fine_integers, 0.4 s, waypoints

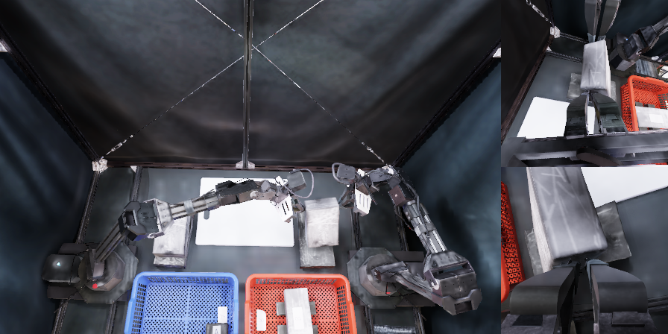R 195 -316 220, -10 47 -88, 95 -22 -23, 0. L 188 -188 201, 1 -78 -63, -95 -21 24, 0. Camera -211 -1 1255, 46 -2 -89, 1 -100 3
19506,-31550,21950,-21377,-16076,-2852,0,18822,-18823,20057,19045,-13634,6680,0

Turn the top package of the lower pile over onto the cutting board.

19567,-29454,22360,-21030,-16371,-3463,0,17867,-18350,22454,18744,-13831,7159,59
